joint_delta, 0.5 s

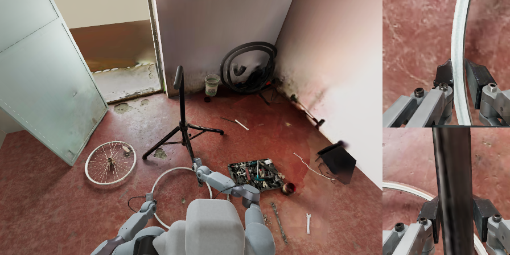R joints -13 78 -51 62 81 -24 34, 639 41 157, 59 20 -78, 34 -94 1, 31. L joints 76 -40 -2 -93 -73 25 -37, 345 395 54, 41 16 -90, 20 -98 -8, 15. Camera -42 62 1533, 63 1 -78, 3 -100 1

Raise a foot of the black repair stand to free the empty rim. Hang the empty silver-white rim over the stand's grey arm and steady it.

R519497475504523520502469 L503538499465475502465485
